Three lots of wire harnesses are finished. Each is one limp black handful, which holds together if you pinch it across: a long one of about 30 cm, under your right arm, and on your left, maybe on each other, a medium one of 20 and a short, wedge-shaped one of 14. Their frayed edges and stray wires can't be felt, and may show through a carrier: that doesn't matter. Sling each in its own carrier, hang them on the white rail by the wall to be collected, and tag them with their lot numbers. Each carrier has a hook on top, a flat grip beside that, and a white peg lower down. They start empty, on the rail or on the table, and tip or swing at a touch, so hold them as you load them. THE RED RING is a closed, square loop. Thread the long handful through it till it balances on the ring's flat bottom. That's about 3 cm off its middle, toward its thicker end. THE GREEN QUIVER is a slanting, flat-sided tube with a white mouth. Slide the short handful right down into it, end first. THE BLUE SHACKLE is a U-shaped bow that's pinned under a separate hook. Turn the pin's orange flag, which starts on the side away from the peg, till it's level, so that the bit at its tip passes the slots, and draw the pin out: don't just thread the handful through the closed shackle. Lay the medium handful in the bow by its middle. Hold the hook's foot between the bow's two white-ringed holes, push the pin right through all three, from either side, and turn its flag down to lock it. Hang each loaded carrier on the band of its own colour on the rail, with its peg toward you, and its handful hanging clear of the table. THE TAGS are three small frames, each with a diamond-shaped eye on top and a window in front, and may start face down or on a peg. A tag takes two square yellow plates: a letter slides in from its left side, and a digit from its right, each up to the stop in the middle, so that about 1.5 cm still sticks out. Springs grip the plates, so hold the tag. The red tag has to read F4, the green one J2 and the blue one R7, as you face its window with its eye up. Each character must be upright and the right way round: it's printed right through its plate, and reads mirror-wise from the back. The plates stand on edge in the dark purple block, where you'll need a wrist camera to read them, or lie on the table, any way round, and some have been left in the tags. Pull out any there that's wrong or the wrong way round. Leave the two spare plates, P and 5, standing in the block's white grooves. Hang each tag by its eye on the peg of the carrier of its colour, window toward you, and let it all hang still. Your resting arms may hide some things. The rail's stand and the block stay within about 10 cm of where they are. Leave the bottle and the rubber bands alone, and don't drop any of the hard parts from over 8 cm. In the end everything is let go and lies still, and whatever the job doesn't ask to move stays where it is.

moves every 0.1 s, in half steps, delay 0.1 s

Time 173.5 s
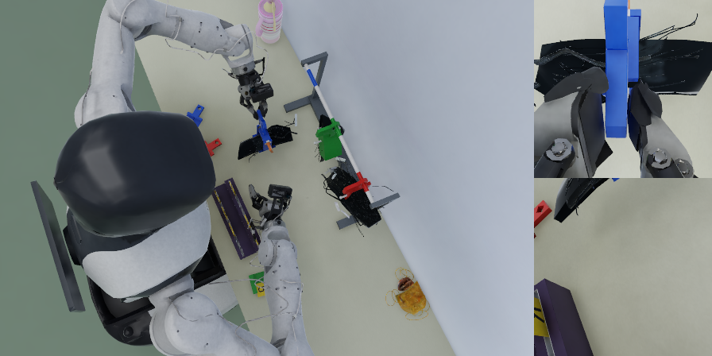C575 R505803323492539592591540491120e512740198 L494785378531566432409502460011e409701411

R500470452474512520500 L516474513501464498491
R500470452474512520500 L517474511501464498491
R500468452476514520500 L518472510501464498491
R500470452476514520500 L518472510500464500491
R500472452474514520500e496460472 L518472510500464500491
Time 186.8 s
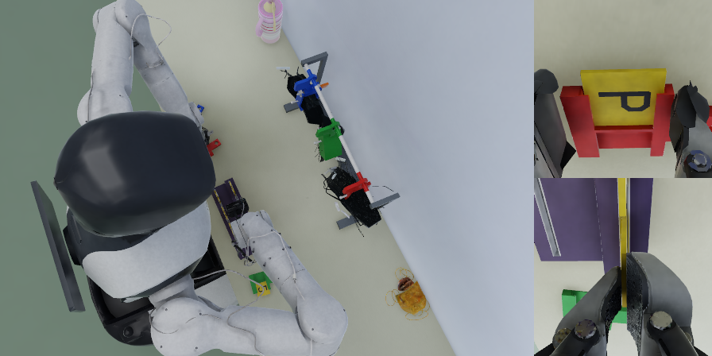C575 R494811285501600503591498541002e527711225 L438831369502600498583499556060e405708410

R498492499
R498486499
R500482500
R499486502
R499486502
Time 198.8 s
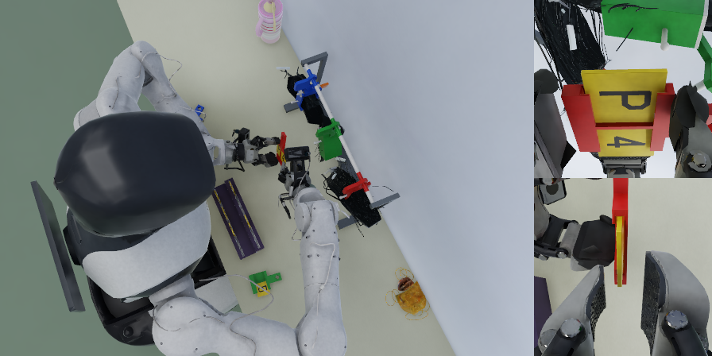C575 R520779337476559577597521514025e526714217 L510790353598518506511421561060e406739400

R497472503484506498500 L496502520585520505490e477492503
R490472509484506498500 L497506507591518505490
R489472511484506496500 L498506510593518506490
R488474508484504496500 L498506510594518504490
R490472509484504498500 L499504508594518504490
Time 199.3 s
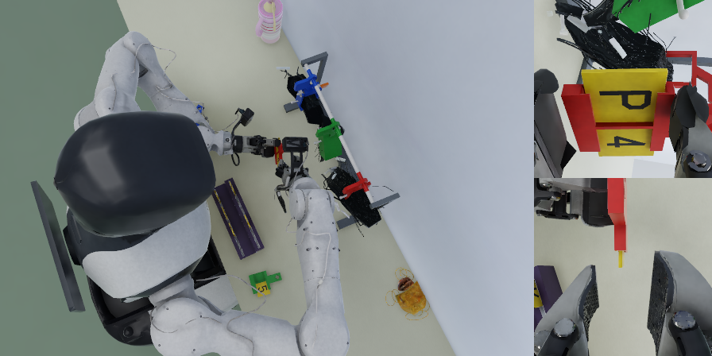C575 R519773337482571568598520505030e527708220 L510790355598520499520403487060e403734403

R493480506492502499500 L498506510595516507490
R498490506 L500504511594516504490e494502498
L501504509594518504490e493504497
L499508513593516506490
L498506514594514504490
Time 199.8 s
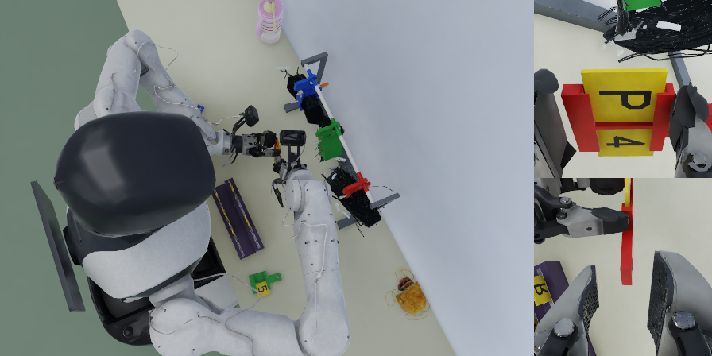C575 R518770338484575564598519503030e527705223 L509791354597523499511450414060e405732404

L499504513594516504490
R496518516 L500504511594516504490
R491538533 L501502513594514503490e533484505
R485546535 L502500512585514503490e501504498
R488540528 L503500514571508501490
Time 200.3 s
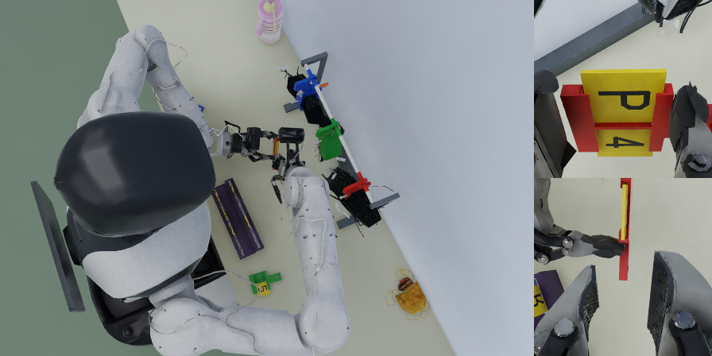C575 R517774343484574565598519503030e527707227 L509792354597525500492532406060e412729405

R493532523 L500500522563504500490
R495520513 L500500522539498499490e482512497
R495516511 L500498520512494498490
R497516512 L499498517500492500490
R494518510 L501498518498492499490
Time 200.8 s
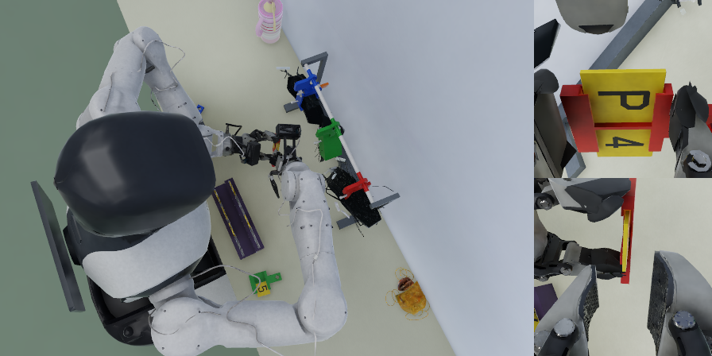C575 R515780347484574565598519503030e527710233 L509793354597525502486562423060e410730405

R494516508 L502496516499494497490e468518493
R496514509 L502496516499494497490e463522491
R498512510 L498504516500494500490
R496512509 L500502506
R495510507 L500500504
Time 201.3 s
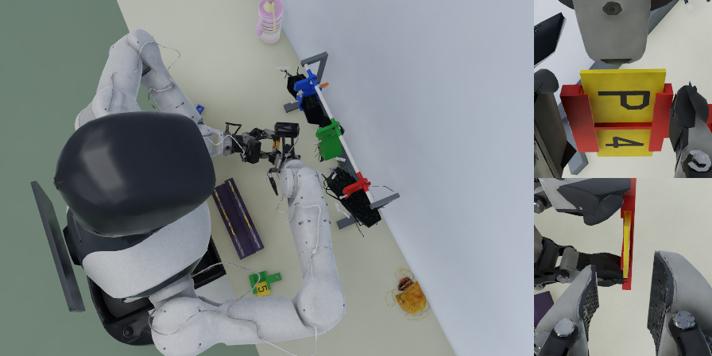C575 R515783350484574565598519503030e527712235 L509793356597525505488562423060e406732404

R497508503 Le477514493
R499504502 Le479512493
L498502504
hold
hold
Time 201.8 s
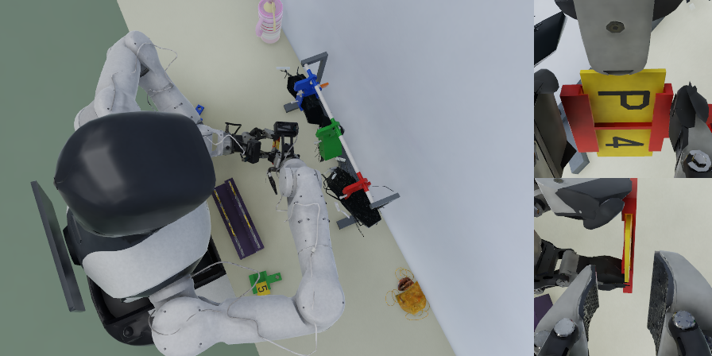C575 R514784350484574565598519503030e527713236 L509793356597525505488562423060e404734403

hold
hold
hold
hold
hold
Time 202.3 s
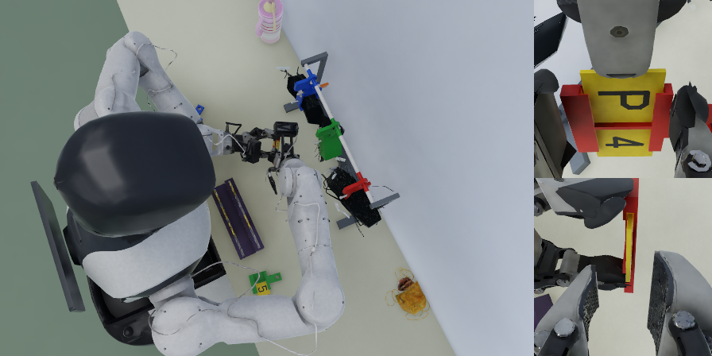C575 R514784351484574565598519503030e527713237 L509793356597524505488562423060e404734403

R500508506499506497484
R498514514500510496484
R491514516499504497490
R490514513
R497514512
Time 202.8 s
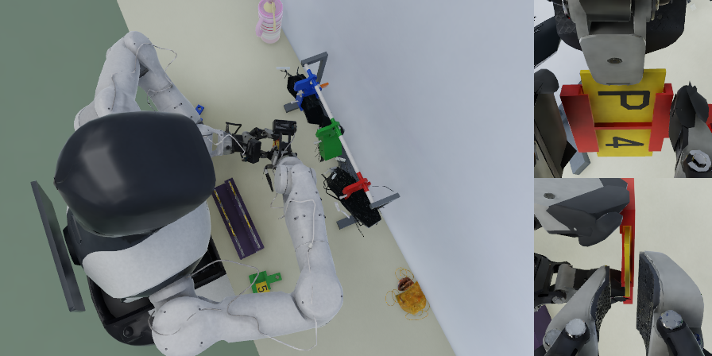C575 R514786353488575565598517498015e526714239 L509793356597524505488562423060e404734403

R498514510
R498508506
hold
R500500500501500498486
R500498500501500498486
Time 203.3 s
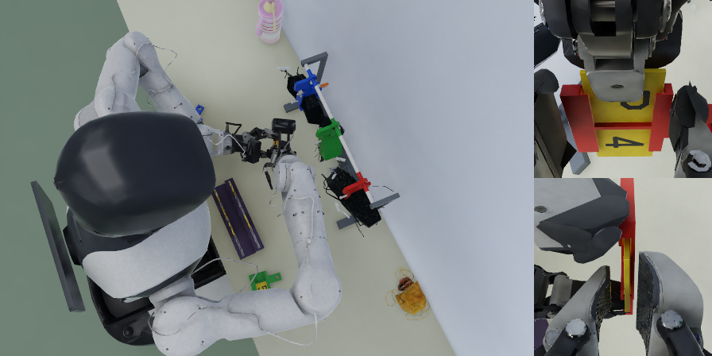C575 R513789354488575565599517498010e526715241 L509793356597524505488562423060e404734403

R500498500500500500495
R498500499
R500500500
hold
R500492494
R501484487
R502480484
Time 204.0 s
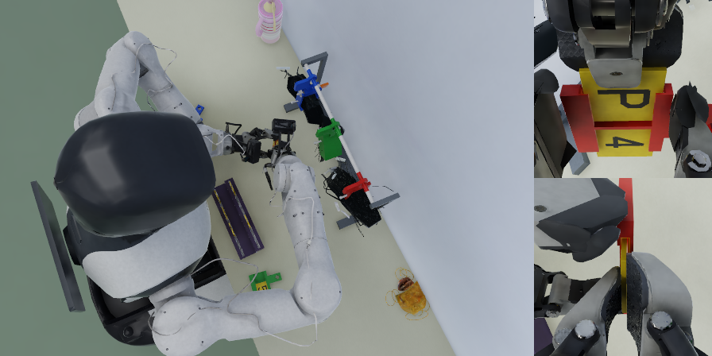C575 R514788354489575565599517498002e526715240 L509793356597524505488562423060e404734403

R504480484
R504480484
R504480484
R504480484
R504480484
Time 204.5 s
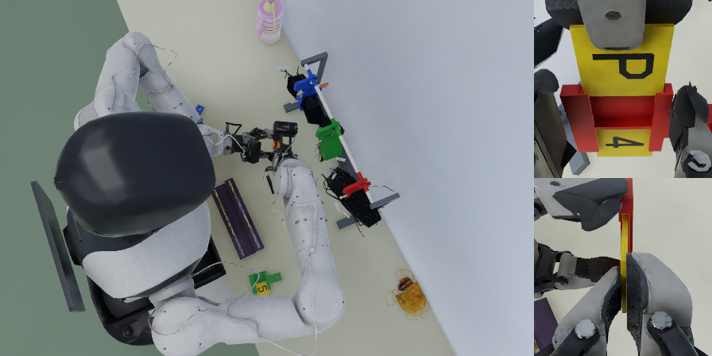C575 R514783350488575565599517498002e527712236 L509793356597524505488562423060e404734403

R504486491
R503492499
hold
R504498502
R504498502
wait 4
R495500470494496498499
R491502440488492493499
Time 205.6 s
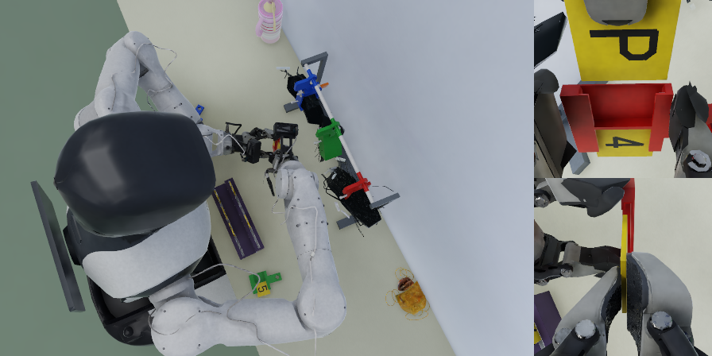C575 R514781347488576564599517499002e527710233 L509793356597524505488562423060e404734403

R491502433486490492499
R486510436483488493499
R485518433482486490499
R482524430482486490499
R487516453489492495499
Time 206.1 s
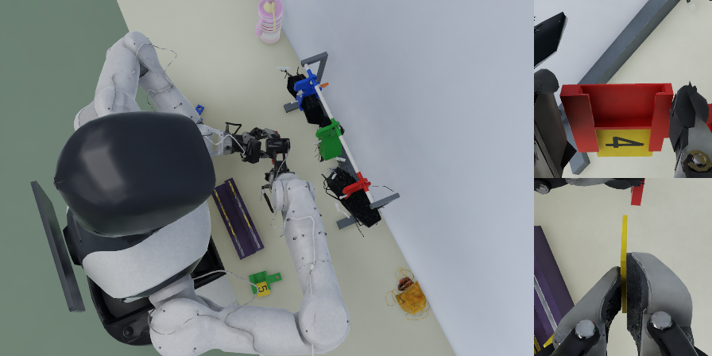C575 R511783332488585552599510507002e527705227 L509793356597524505488562423060e404734403

R485516453487490495499
R484520439484488491499
R479524431482486490499
R486516455487490495499
R486516455487490495499
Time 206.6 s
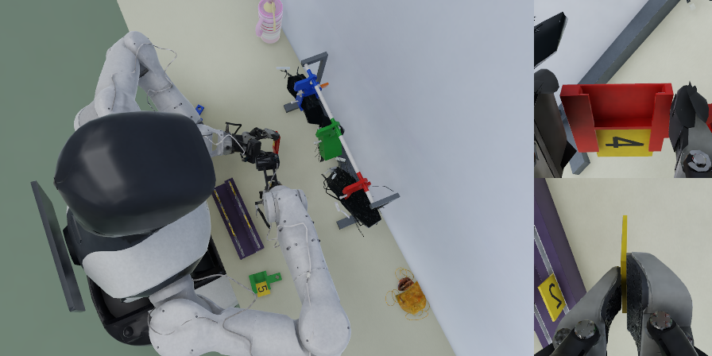C575 R507787318490591539599505515002e527702223 L509793356597524505488562423060e404734403

R483522441484488491499
R475526431480486492499
R484516456487492495499
R485518459489492495499
R480524444483488493499
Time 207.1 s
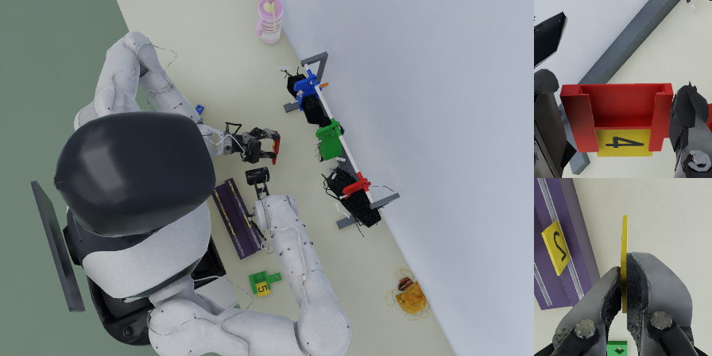C575 R503792307493596527597501524002e527699222 L509793356597524505488562423060e404734403

R473528430480484492499
R483516458490490494499
R483518458489492495499
R482522449485490494499
R477522447483488493499e500490522
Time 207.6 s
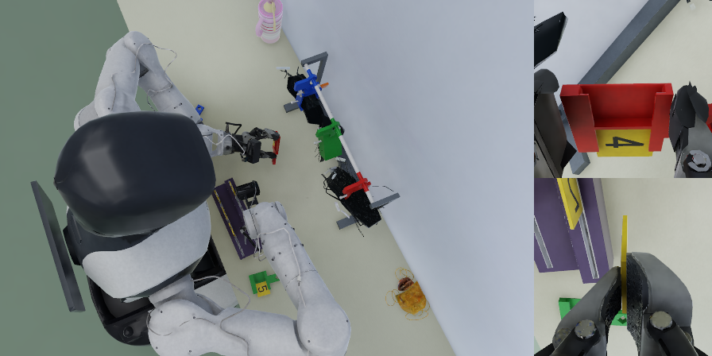C575 R499797295497599514594498533002e527698223 L509793356597524505488562423059e404734403

R483516458487490495499e500490522
R489510474493492497499
R494516482494496498499
R495520487
R493522486496498498499
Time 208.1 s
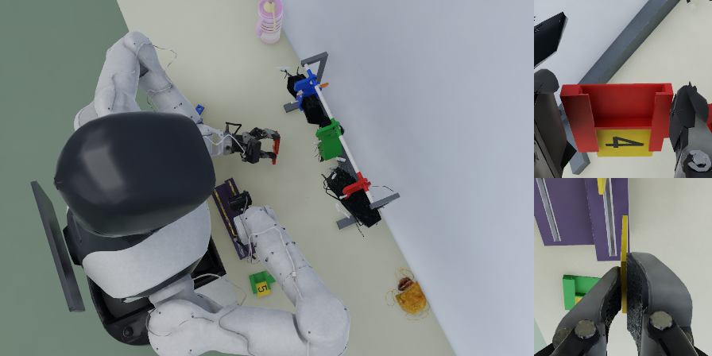C575 R496801287500600505592498539002e527697227 L509793356597524505488562423059e404734403

R494518489
R494516489496498500499
R494516489
R496516490498498499499
R494514489498498499499
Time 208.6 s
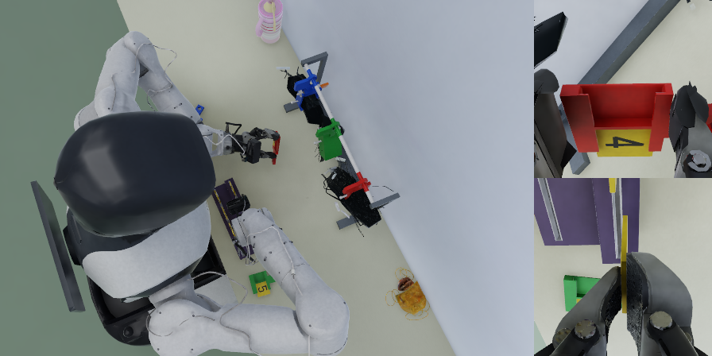C575 R495804285502600503592497540002e527699229 L509793356597524505488562423059e404734403

R494510493
R495506496
R497502497
R497502497
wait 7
R500506500500498500499
R497512501
